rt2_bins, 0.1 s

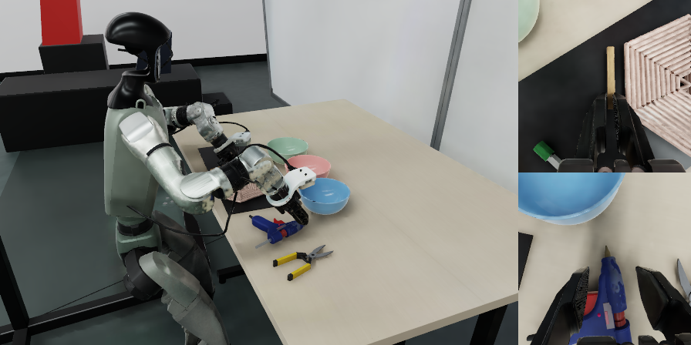R 336 -215 43, 54 17 -83, 23 -97 -4, 47. L 282 93 19, 55 -32 -77, -52 -85 -1, 7. Camera 7 -1029 628, 24 85 -47, 96 -28 -1

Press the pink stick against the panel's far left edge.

0 125 134 133 129 124 131 104 128 128 128 128 127 128 196
